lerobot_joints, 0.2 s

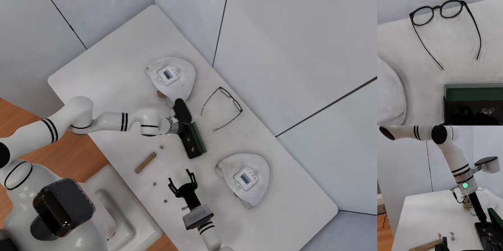R joints 24 114 -54 -37 -106 -95 63, 321 -96 126, 19 92 -35, 97 -24 -8, 66. L joints -64 -117 122 38 -42 -53 -32, 463 49 32, 33 -10 -94, -31 -95 0, 5. Camera 316 -148 1335, 13 15 -98, 76 -64 0
{"right_j1.pos": 23.9, "right_j2.pos": 114.2, "right_j3.pos": -53.7, "right_j4.pos": -36.9, "right_j5.pos": -106.3, "right_j6.pos": -95.1, "right_j7.pos": 63.1, "right_grip.pos": 100, "left_j1.pos": -63.8, "left_j2.pos": -117.3, "left_j3.pos": 121.8, "left_j4.pos": 38.3, "left_j5.pos": -41.6, "left_j6.pos": -53.2, "left_j7.pos": -31.9, "left_grip.pos": 8}

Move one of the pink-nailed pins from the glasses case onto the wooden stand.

{"right_j1.pos": 23.9, "right_j2.pos": 114.2, "right_j3.pos": -53.7, "right_j4.pos": -36.9, "right_j5.pos": -106.3, "right_j6.pos": -95.1, "right_j7.pos": 63.1, "right_grip.pos": 100, "left_j1.pos": -63.6, "left_j2.pos": -117.4, "left_j3.pos": 121.9, "left_j4.pos": 38.3, "left_j5.pos": -41.6, "left_j6.pos": -53.0, "left_j7.pos": -32.0, "left_grip.pos": 0}
